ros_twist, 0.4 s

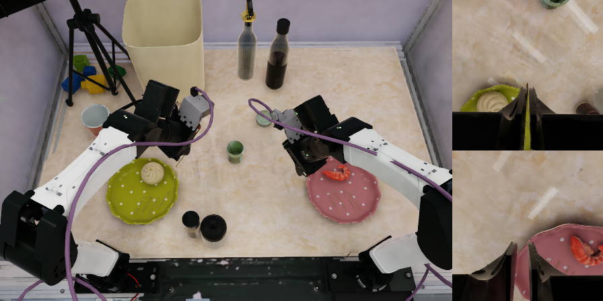R 255 -152 92, 29 27 -92, 63 -78 -3, 10. L 282 135 153, 38 -44 -81, -73 -68 3, 0. Camera -159 30 953, 48 1 -88, -1 -100 -1

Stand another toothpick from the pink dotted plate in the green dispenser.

right_twist: {linear: {x: -0.030, y: -0.105, z: -0.049}, angular: {x: -0.21, y: 0.42, z: -0.39}}
right_gripper: {position: 0.009}
left_twist: {linear: {x: 0.060, y: -0.164, z: 0.040}, angular: {x: -0.70, y: -0.46, z: -0.57}}
left_gripper: {position: 0.000}
